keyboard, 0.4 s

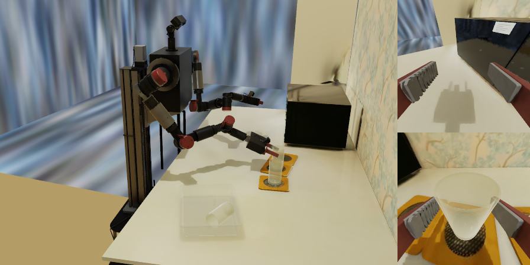R 406 790 1869, 91 38 -18, -20 1 -98, 70. L 360 642 2323, 68 31 66, 69 1 -72, 70. Base. Head 0 48. Camera 890, 0 34 94, 100 0 0

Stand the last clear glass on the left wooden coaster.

R> a48 r48 w6 e1
